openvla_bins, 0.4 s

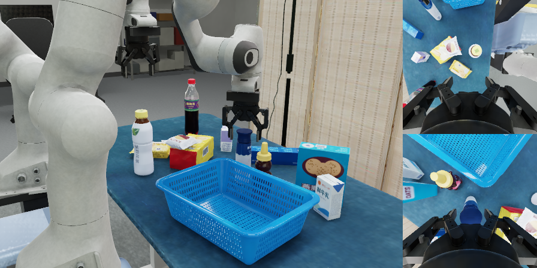R 132 9 1204, 0 95 32, -97 -8 23, 72. L -207 -195 1295, -1 95 31, -84 16 -51, 85. Camera 552, 1 -95 -33

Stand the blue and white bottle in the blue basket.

128 131 129 127 128 128 216 128 128 128 128 128 128 255
